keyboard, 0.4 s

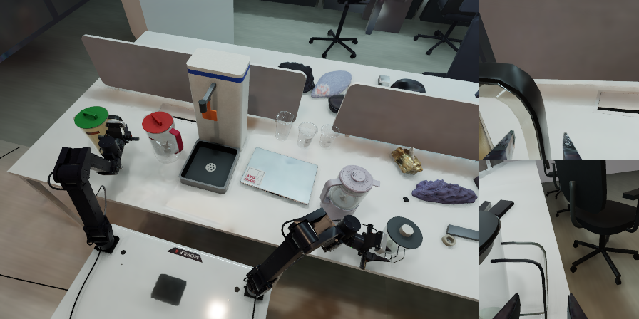R 539 951 291, 91 12 -39, -40 12 -91, 37. L -539 886 857, -9 0 100, 98 15 9, 36. Camera 1056, 1 80 60, 100 -1 0

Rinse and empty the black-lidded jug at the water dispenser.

R> d29 f4 s12 x1 L> d4 r7 s46 k1
